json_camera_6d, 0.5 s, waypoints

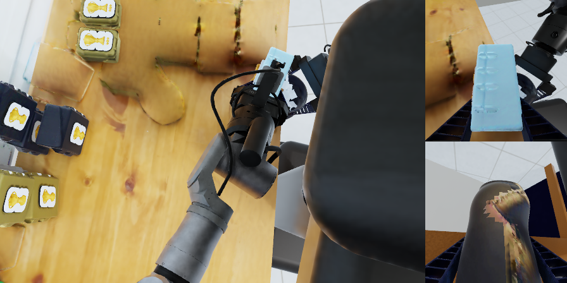R 194 -118 998, -67 42 61, 44 89 -14, 91. L 125 -124 844, 31 -62 72, 92 39 -6, 57. Camera 873, 0 -16 -99
{"right": {"position": [0.194, -0.118, 0.998], "rotation": [0.603, -0.177, 0.778, 0.437, 0.889, -0.137], "gripper": 0.091}, "left": {"position": [0.125, -0.124, 0.844], "rotation": [0.248, -0.683, -0.687, 0.917, 0.394, -0.060], "gripper": 0.057}}

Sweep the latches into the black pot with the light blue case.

{"right": {"position": [0.192, -0.092, 0.993], "rotation": [0.602, -0.177, 0.778, 0.439, 0.888, -0.138], "gripper": 0.051}, "left": {"position": [0.144, -0.123, 0.832], "rotation": [0.276, -0.667, -0.691, 0.890, 0.449, -0.078], "gripper": 0.016}}
